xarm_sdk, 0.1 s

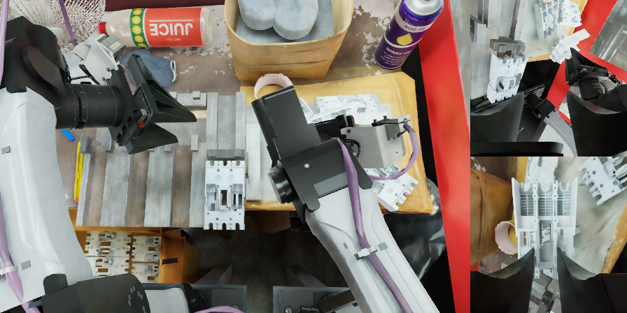R 308 -96 153, 47 -48 -75, -88 -26 -39, 27. L 306 131 242, 28 -65 -70, 33 -62 71, 57. Camera 144 8 706, 23 7 -97, 1 -100 -7
right.set_servo_cartesian([308.2, -96.4, 153.3, -152.6, -32.8, -89.2])
right.set_gripper_position(259)
left.set_servo_cartesian([306.3, 131.1, 242.4, 134.6, 2.2, 25.5])
left.set_gripper_position(552)

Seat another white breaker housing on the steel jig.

right.set_servo_cartesian([304.2, -88.6, 167.2, -148.8, -23.7, -86.0])
right.set_gripper_position(0)
left.set_servo_cartesian([315.8, 108.6, 241.3, 127.8, 9.4, 26.3])
left.set_gripper_position(545)
